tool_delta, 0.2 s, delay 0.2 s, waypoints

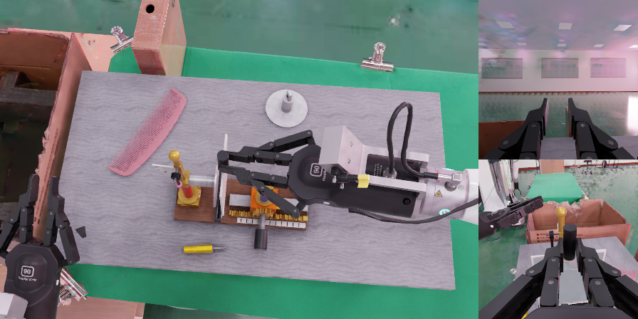R -14 605 213, -96 17 20, 21 1 98, 15. L -277 644 195, 11 -34 93, 99 0 -12, 24. Camera 990, 0 94 34, 100 0 0

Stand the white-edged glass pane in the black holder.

R497499507500499500485 L500500500500500500501
